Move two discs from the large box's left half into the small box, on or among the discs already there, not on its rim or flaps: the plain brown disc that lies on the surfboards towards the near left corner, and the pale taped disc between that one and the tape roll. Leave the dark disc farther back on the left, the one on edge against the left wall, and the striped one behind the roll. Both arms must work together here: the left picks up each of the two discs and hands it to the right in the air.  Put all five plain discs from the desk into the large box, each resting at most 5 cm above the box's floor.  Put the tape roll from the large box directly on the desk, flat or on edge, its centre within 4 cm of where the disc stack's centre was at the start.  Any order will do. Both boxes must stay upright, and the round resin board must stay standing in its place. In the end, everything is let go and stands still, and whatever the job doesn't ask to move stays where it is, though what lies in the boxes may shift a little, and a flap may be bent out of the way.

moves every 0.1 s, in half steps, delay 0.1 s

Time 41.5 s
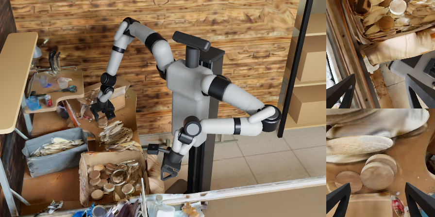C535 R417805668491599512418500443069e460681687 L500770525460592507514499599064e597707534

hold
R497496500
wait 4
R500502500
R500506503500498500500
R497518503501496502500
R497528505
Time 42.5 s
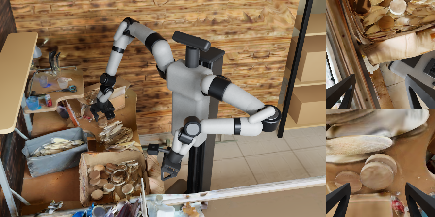C535 R417806668492599512417500444069e459681686 L500770525460592507514499599064e597707534

R498536504502496499500
R498536507
R500532503
R501530502
R500520500
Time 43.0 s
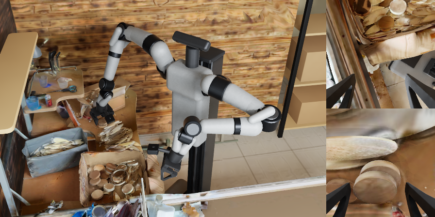C535 R416813670492599513418501442069e454685683 L500770525460592507514499599064e597707534

R502514499
R500506497
hold
R500500500501498502460
R500500500501498502460
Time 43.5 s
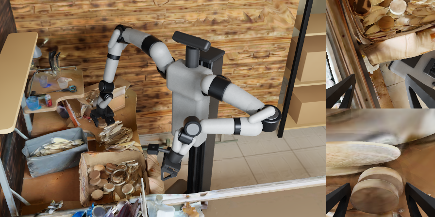C535 R416816670492599513419501442063e452687681 L500770525460592507514499599064e597707534

R502500499500498500460
R500500497500500500460
R502500499500500500460
R502500499500498500460
hold
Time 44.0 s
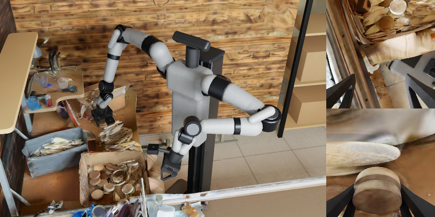C535 R416816670492599513419501442050e453686682 L500770525460592507514499599064e597707534

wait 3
R499492498
R499484498
R503460497
R504440499
R512416490
R521402478
R531400453
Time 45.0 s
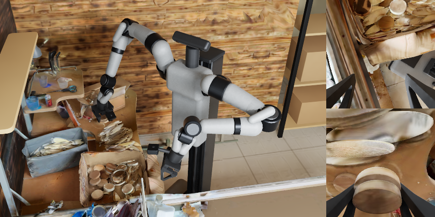C535 R419804666492599513420502440049e460681687 L500770525460592507514499599064e597707534

R531406443500500503490
R530426423498494501490
R524440410500490503490
R516460391500484503490
R516476372498480501490
